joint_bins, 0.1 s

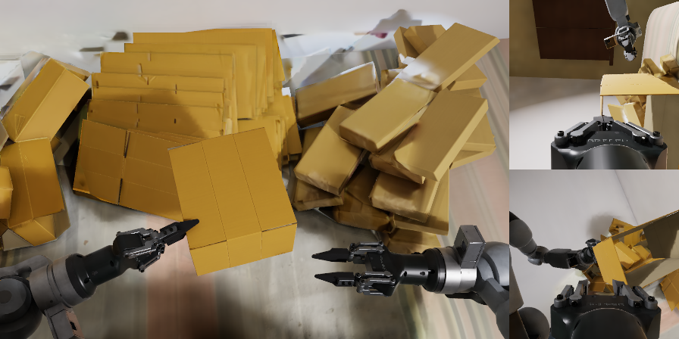R joints -26 37 -39 86 73 1 -75, 344 -45 243, -22 97 9, 88 24 -41, 39. L joints 128 -35 -52 -125 51 -28 -27, 344 161 303, 62 -78 7, 2 -8 -100, 2. Camera 101 6 995, 46 11 -88, 23 -97 0

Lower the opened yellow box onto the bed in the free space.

129 127 129 129 127 129 127 99 130 134 129 129 127 131 122 0
